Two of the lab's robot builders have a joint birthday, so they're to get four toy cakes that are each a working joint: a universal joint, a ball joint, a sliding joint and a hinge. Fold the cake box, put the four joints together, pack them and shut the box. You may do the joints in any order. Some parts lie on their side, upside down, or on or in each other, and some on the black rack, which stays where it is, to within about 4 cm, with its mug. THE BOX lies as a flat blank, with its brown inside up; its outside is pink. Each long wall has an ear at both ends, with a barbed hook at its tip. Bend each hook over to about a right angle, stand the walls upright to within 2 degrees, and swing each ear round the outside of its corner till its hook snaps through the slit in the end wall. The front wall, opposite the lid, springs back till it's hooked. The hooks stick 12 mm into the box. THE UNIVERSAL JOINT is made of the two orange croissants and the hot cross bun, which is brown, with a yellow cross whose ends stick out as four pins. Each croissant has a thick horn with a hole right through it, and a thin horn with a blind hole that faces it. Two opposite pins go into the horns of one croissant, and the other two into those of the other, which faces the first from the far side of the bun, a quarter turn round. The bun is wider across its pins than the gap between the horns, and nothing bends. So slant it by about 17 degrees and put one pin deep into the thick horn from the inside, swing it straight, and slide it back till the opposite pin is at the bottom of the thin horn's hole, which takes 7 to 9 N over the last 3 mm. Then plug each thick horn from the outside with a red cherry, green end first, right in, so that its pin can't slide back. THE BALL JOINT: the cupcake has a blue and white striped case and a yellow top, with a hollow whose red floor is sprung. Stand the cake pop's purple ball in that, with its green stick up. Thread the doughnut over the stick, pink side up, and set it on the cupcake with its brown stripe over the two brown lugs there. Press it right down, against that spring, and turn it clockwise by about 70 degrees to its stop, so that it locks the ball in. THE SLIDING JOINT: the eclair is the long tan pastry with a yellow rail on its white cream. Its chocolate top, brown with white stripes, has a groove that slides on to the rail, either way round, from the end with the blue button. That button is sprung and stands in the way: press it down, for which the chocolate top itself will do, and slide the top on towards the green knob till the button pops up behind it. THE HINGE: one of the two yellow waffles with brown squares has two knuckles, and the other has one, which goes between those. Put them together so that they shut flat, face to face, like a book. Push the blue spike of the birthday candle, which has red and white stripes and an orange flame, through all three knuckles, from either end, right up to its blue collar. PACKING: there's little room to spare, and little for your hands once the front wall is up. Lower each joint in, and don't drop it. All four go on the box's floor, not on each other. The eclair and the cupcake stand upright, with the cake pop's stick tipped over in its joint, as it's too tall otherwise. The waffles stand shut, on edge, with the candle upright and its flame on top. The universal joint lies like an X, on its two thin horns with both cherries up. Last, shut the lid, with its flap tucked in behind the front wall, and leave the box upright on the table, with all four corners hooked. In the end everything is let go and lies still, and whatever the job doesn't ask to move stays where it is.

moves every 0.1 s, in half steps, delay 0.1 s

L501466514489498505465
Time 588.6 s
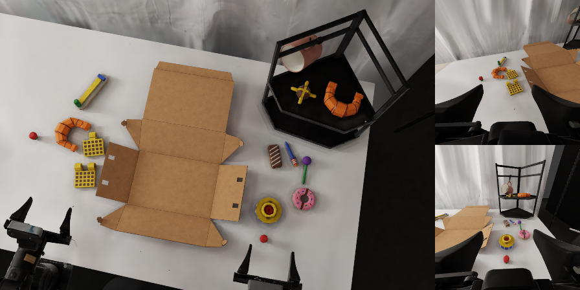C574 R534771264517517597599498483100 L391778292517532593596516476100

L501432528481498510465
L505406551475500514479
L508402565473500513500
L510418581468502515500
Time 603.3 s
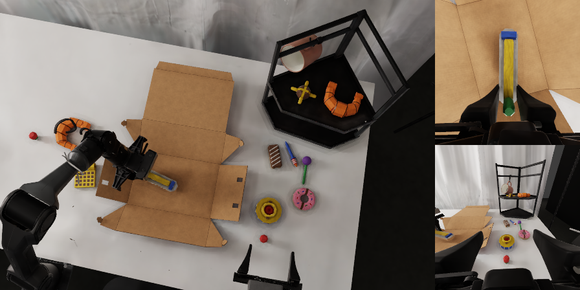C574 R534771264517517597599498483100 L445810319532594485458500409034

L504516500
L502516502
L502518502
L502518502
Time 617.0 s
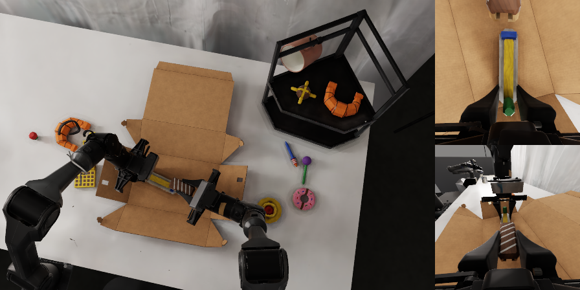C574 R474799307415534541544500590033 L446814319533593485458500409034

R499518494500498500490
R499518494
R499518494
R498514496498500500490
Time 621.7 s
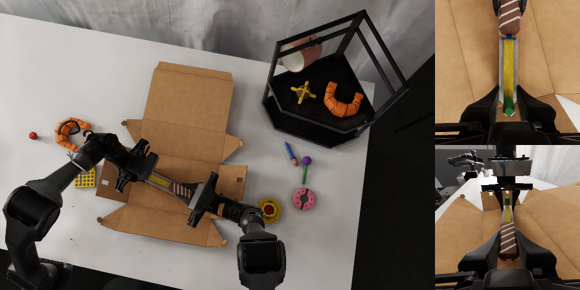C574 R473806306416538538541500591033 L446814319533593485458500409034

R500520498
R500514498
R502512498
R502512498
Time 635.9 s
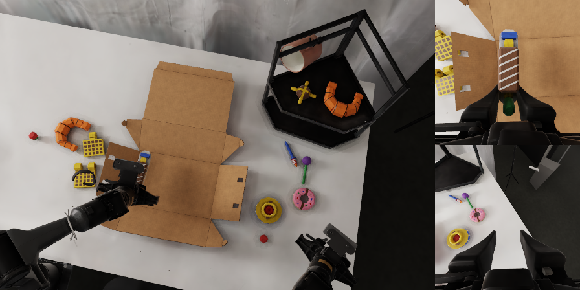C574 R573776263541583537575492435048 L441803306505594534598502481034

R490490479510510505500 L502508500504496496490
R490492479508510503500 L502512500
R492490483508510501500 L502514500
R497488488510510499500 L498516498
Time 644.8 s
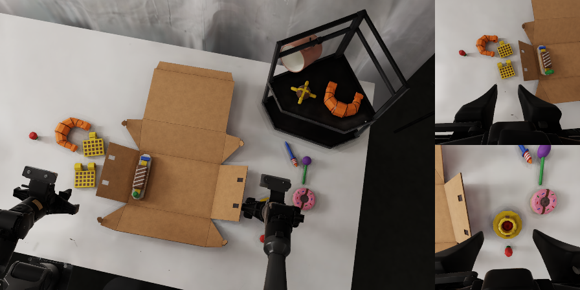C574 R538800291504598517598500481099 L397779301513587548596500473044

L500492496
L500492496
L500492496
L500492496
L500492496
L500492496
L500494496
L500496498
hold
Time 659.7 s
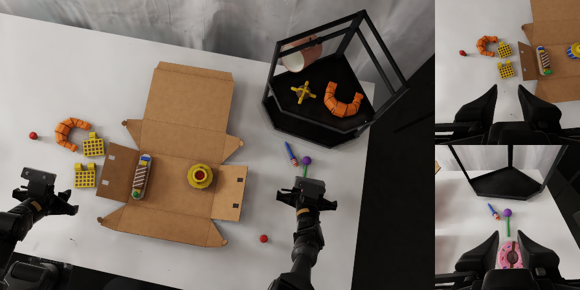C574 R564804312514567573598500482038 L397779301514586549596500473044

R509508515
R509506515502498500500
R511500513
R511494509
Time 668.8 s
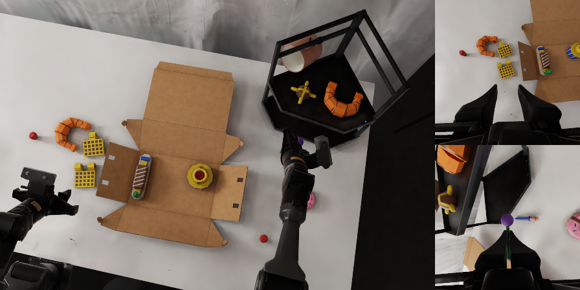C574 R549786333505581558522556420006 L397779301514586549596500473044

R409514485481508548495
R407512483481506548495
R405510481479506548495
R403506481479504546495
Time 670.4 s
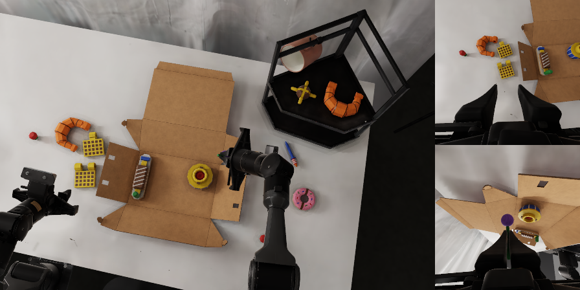C574 R501784326442576531483526405006 L397779301514586549596500473044

R431490465475494534495
R447494469477494528495
R449502465475494526495
R454508461474494524495
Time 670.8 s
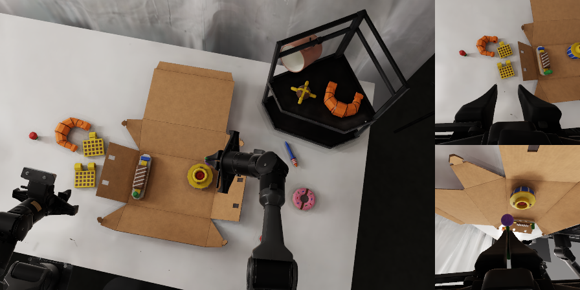C574 R493783322432570523482515403006 L397779301514586549596500473044

R458510462474496524495
R469522467476496518495
R480528474483498510495
R490530479487498507495
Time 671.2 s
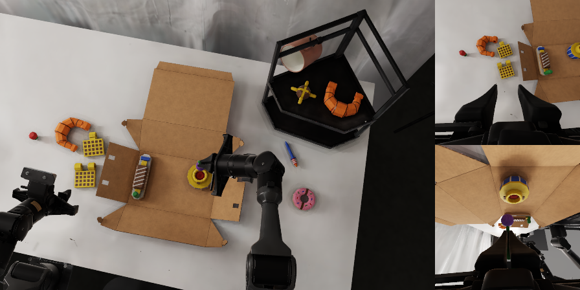C574 R488785320426565517482505402006 L397779301514586549596500473044

R494526481489498505495
R495524485494498503495
R495524487494498503495
R497524488494498503495
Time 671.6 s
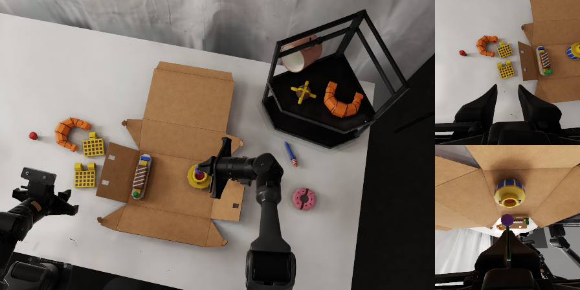C574 R488788318425565515482502402006 L397779301514586549596500473044

R497522488494498503495
R497516488
R497510490
R497506490
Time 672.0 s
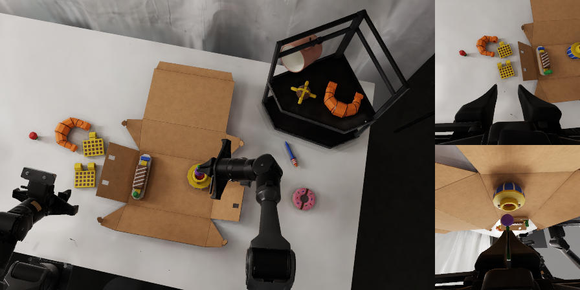C574 R487791318425565514483502402006 L397779301514586549596500473044

R497506490
R497506490
R497506490
R497506490
R497504490
R497504490
R497504490
R497502490
R497502490
R497502492
R497502492
R497502492
R497502492
R497502492
R497502492
R499502492
R499500494
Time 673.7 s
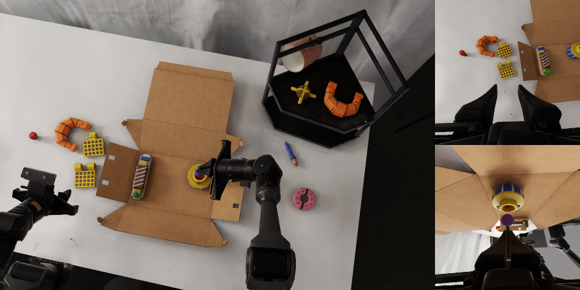C574 R487792317425565513482500402006 L397779301514586549596500473044

R498498496
hold
hold
hold
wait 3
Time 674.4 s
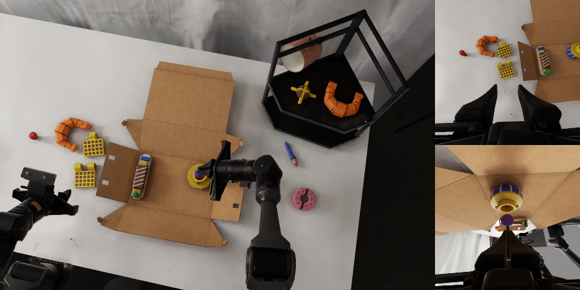C574 R487792317424564513483499401006 L397779301514586549596500473044

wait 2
R502510500
R504518502502502500495
R504524502
R504520504
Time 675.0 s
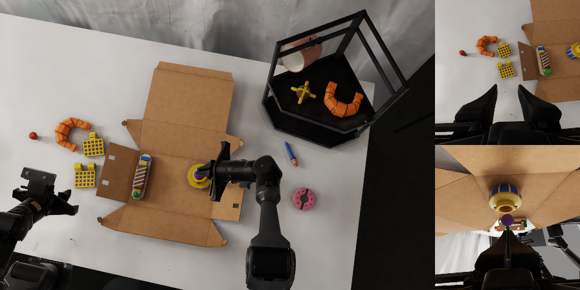C574 R487793316424563512484499401006 L397779301514586549596500473044

R503518506
R505518507
R505516507
R503518506
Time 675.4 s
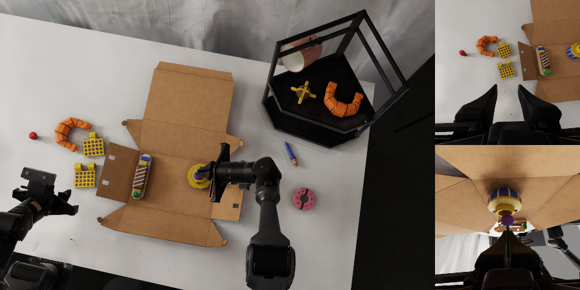C574 R487795316424563512484499401006 L397779301514586549596500473044

R505520507
R503516506
R504512504
R506512505
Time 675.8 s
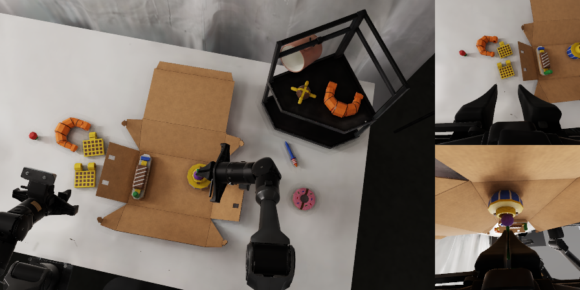C574 R487796317423563512483499401006 L397779301514586549596500473044

R506512503
R506512503
R506512503
R506512503
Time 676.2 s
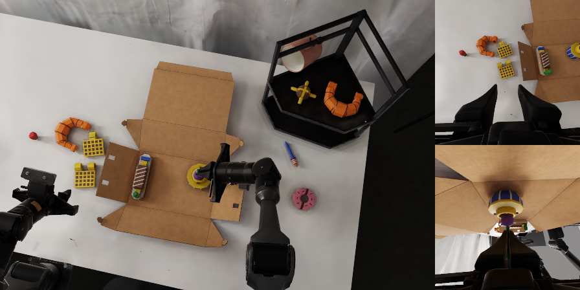C574 R487796316423563513484500401006 L397779301514586549596500473044

R506510503
R504510502
R504506502
R502504500
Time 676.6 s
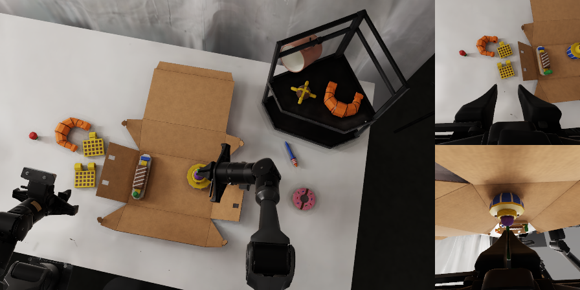C574 R487798317424564513483500402006 L397779301514586549596500473044

hold
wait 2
R502500502502500500532
R502500502502500500532
R502500502502500500522
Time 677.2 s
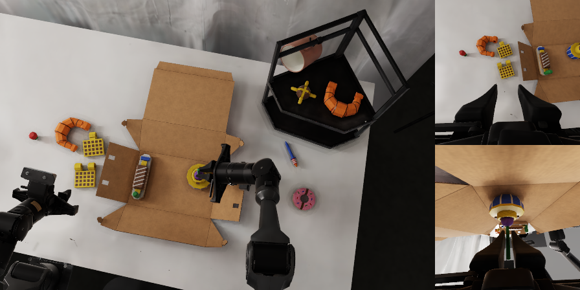C574 R487798317424564513483500401033 L397779301514586549596500473044

R502498502
R502496502
R502498504
R502496504
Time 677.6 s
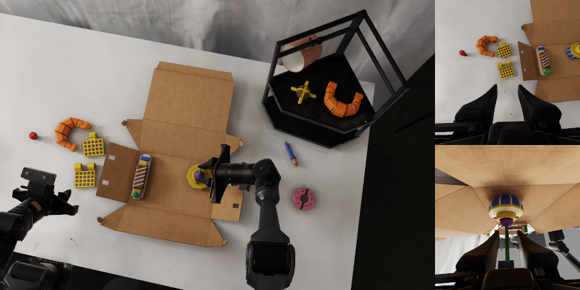C574 R487798316424564513483500401036 L397779301514586549596500473044

R524478500
R545460494
R559452494506498499500
R561448494513492495500
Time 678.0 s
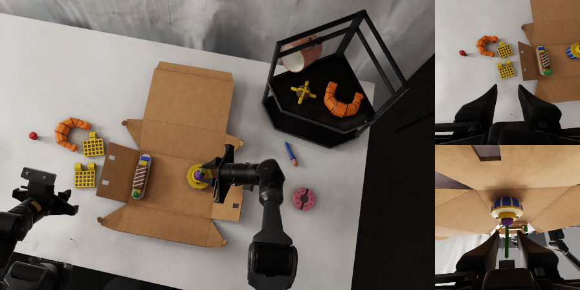C574 R492796316424564514482500402036 L397779301514586549596500473044

R552458501523484490500
R546468504534478485500
R543476508540474482500
R543478508542472482500
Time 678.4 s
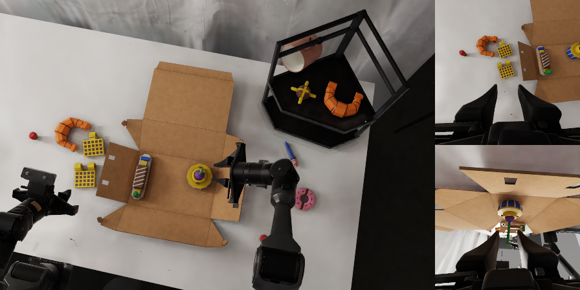C574 R500792316426566516491514401036 L397779301514586549596500473044

R545480510542470480540
R545480510540470480540
R545480508540470480540
R546480506540470480525
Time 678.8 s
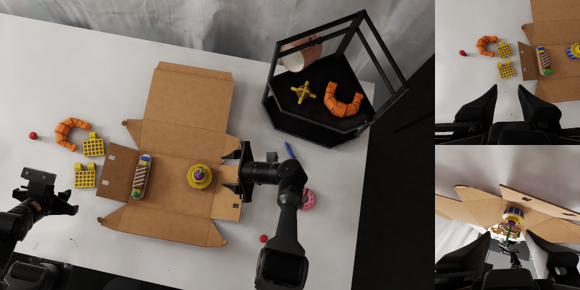C574 R507792318430569518509534406083 L397779301514586549596500473044

R546480504540470478512
R546480504538470478500
R548480505539470476500
R550480505539468476500
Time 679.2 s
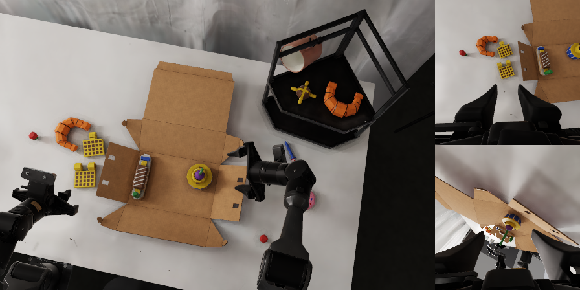C574 R513792318434572521527549417094 L397779301514586549596500473044

R552482505537468475500
R552482505537468475500
R550484503535468473500
R550484501535466473500
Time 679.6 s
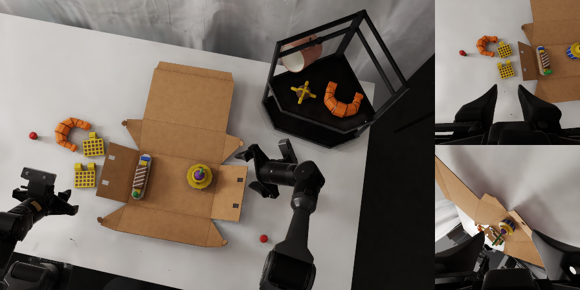C574 R521792318439576523546558433094 L397779301514586549596500473044

R550484499535466473500
R552484499535466473500
R553484497533466473500
R553486497531464473500
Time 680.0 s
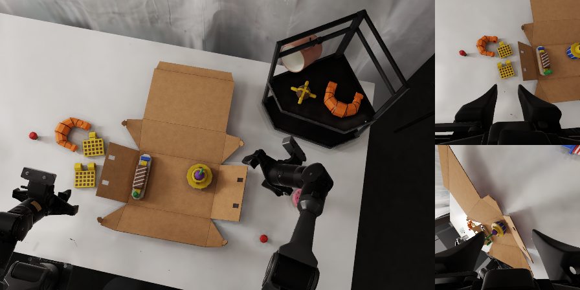C574 R528792317443579525564561453094 L397779301514586549596500473044

R553486497531464471500
R553486495531464471500
R553486493529462471500
R553488493529462471500
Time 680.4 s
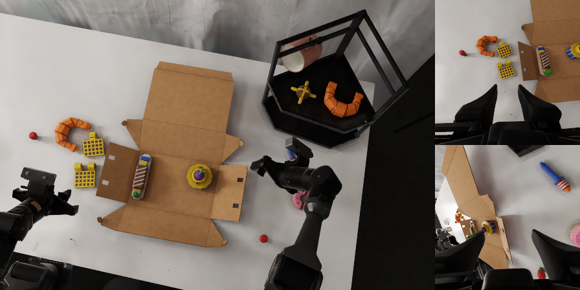C574 R535792316449582526578557476094 L397779301514586549596500473044

R553488491527462470500
R553490489525462470500
R555490489525462470500
R555490489525462472500
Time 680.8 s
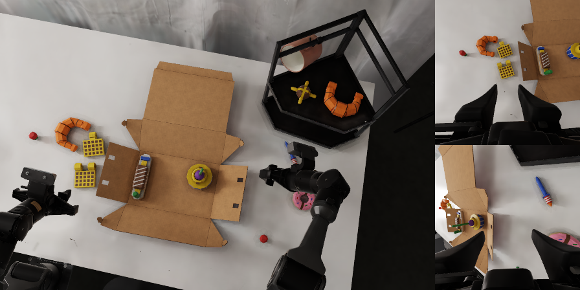C574 R542793313454585526588548500094 L397779301514586549596500473044

R555490487523460472500
R553490487523460472500
R552492483521460472500
R550494481519458472500
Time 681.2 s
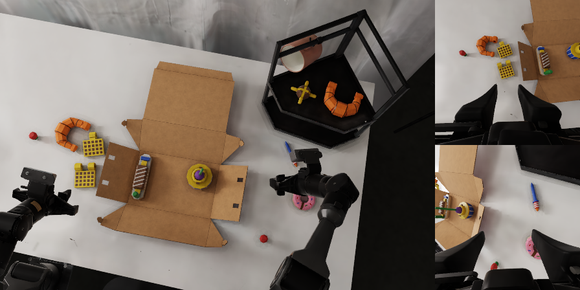C574 R550794311459587526590536524094 L397779301514586549596500473044

R550494479519458472500
R550496477517458471500
R551496475517458473500
R551498473515458473500
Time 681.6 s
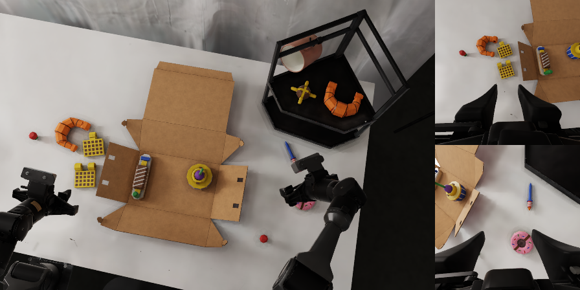C574 R557796307464590525585521547094 L397779301514586549596500473044

R549502471512456475500
R547504468510456475500
R545504468510456477500
R539504470508460481500
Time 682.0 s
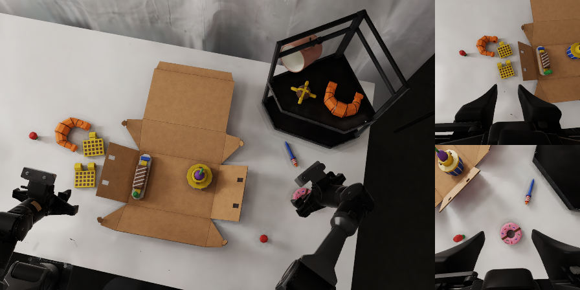C574 R564797302469592522573508568094 L397779301514586549596500473044

R533502475508470485500
R522508484503480488500
R513512491503486492500
R508514497503490492500
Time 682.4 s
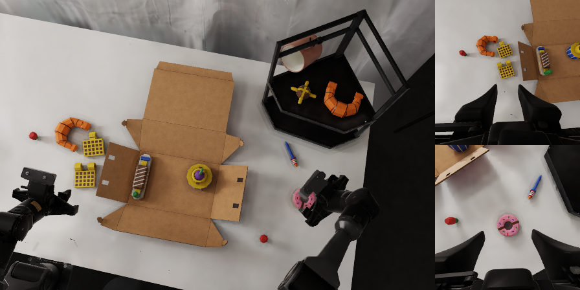C574 R567799299471593521563502578094 L397779301514586549596500473044

R508516499503492494500
R508518499501494494500
R508518499501494494500
R506514499500494496500
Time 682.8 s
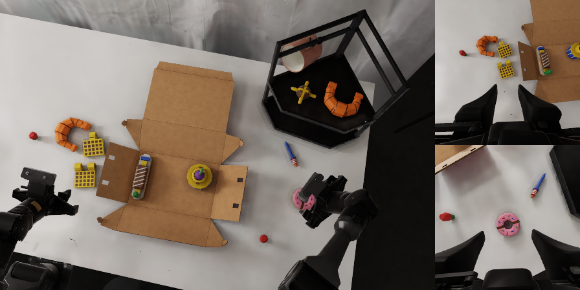C574 R567801299472594521560501580094 L397779301514586549596500473044

R504508498
R504504500
R504502500
R504500500
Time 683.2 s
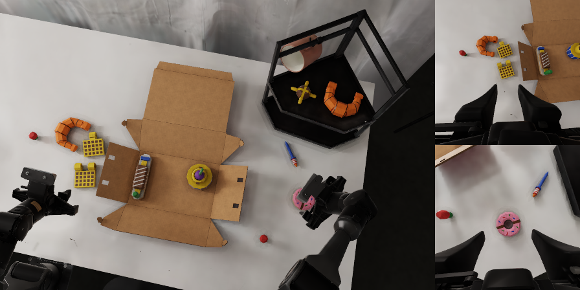C574 R567803299471594520559501581094 L397779301514586549596500473044

R504500500
R504500500
R504500500
R504500500
R504500500
R504500500
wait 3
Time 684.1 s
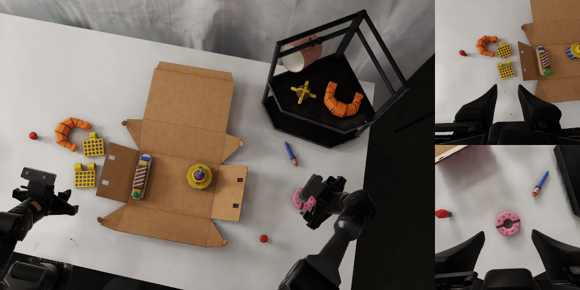C574 R568803299472594520558500581094 L397779301514586549596500473044

hold
R495516506
R491532509
R487540511
R485536511
R485528511
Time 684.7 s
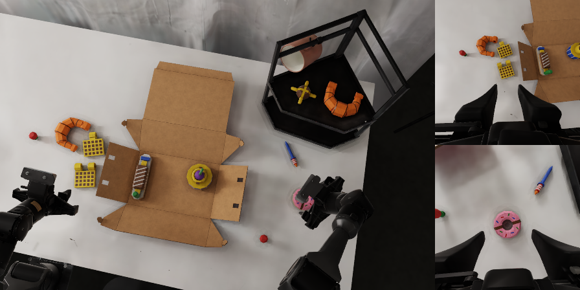C574 R567808299473594519558500581094 L397779301514586549596500473044

R487522509
R489520509
R491512505
R489512505
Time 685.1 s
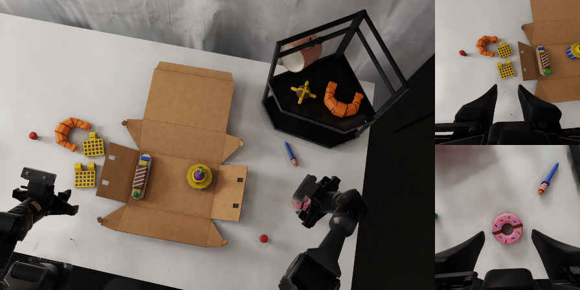C574 R566811300473594519558500581094 L397779301514586549596500473044

R489512505
R489516507
R489516507
R491510505
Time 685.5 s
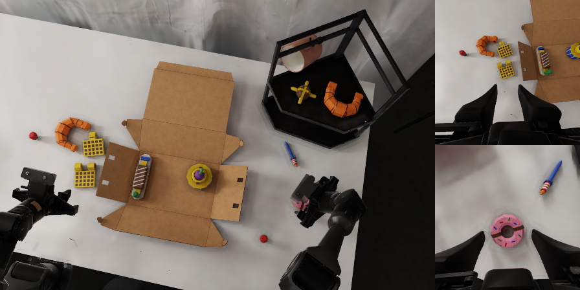C574 R566814301473594520558500581094 L397779301514586549596500473044

R492504503
R494500503
R494500503
R494500503
R494500503
R494500503
R494500501
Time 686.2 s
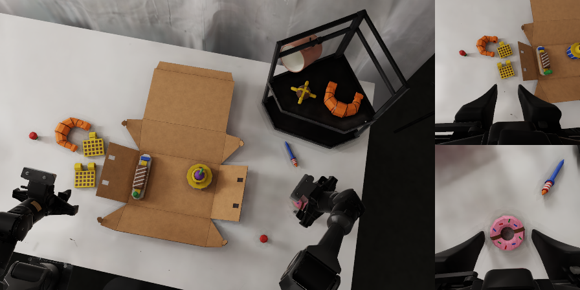C574 R565814301473594520558500581094 L397779301514586549596500473044

hold
hold
hold
hold
R500500500500500500460
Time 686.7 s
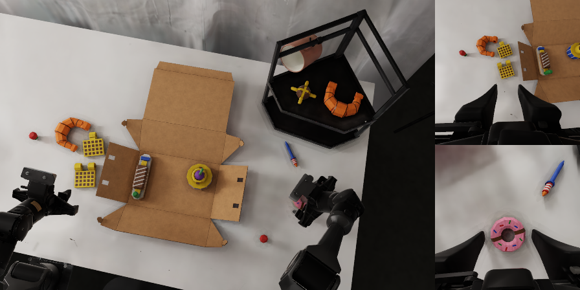C574 R565814301473594520559500581094 L397779301514586549596500473044

R500498500500500500460
R500498500500500500460
R500498500500500500460
R500498500500500500460
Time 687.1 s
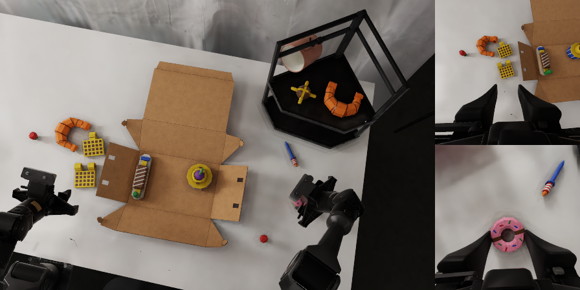C574 R564814301473594520559500581066 L397779301514586549596500473044

R500500500500500500460
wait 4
R500472500
R500444500
R479432514500498500490
R459430530500496498490
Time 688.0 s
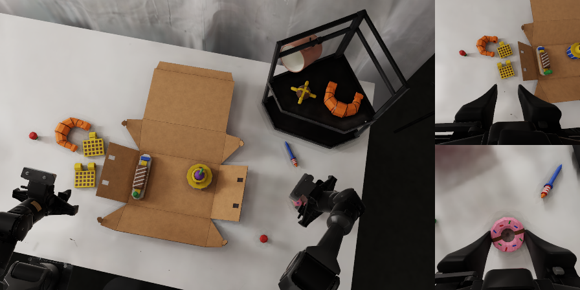C574 R564810302472594520558500581066 L397779301514586549596500473044

R457448532
R449458533498496498490
R442462535498496498490
R438460538500496496490
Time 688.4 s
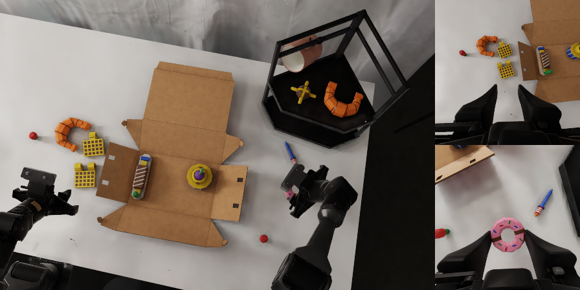C574 R555804308472594519556500583066 L397779301514586549596500473044

R430458535500494498490
R428456533
R429458531500496498490
R427458527500496498490
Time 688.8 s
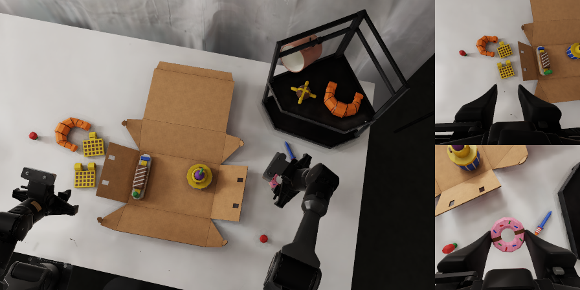C574 R542799314471594517553500585066 L397779301514586549596500473044

R425456525502496498490
R427456523502496498490
R426456519
R424456517502496498490
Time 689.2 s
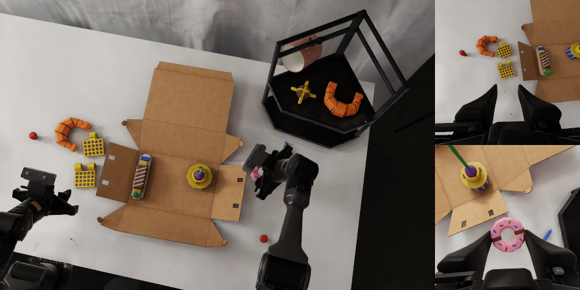C574 R529794318471594517550500587066 L397779301514586549596500473044

R424456513
R423454511502496498490
R423454507
R425454505502498498490
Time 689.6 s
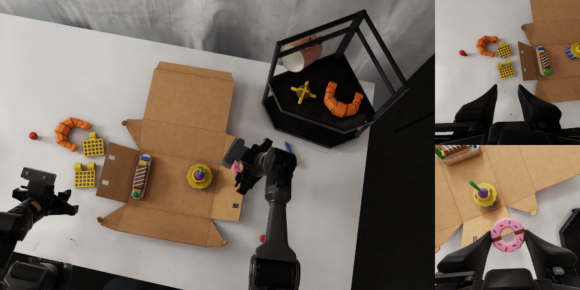C574 R515790320471594516547500588066 L397779301514586549596500473044

R424454501504498500490
R424454497
R424454495504498500490
R426454493
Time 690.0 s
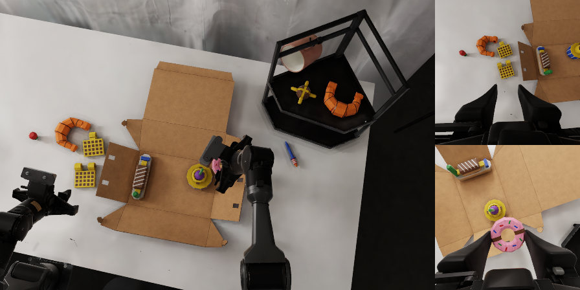C574 R501785320470594516545500589066 L397779301514586549596500473044

R435456492504498500490
R445460491
R457464492
R470468495504500500490
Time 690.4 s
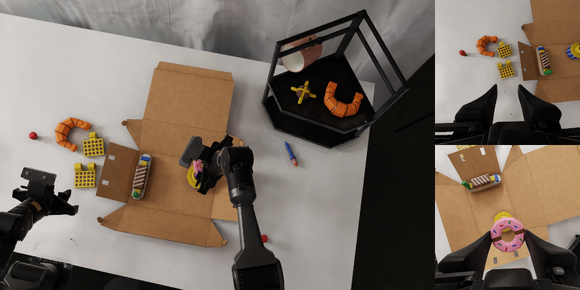C574 R490781318469594515543500590066 L397779301514586549596500473044

R484484498
R494496501
R498502502502502498490
R500506502
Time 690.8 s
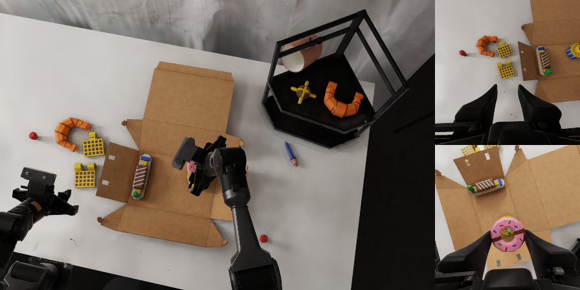C574 R488780317469594515542500591066 L397779301514586549596500473044

R500508504
R502512504502502498490
R502514504
R501508506
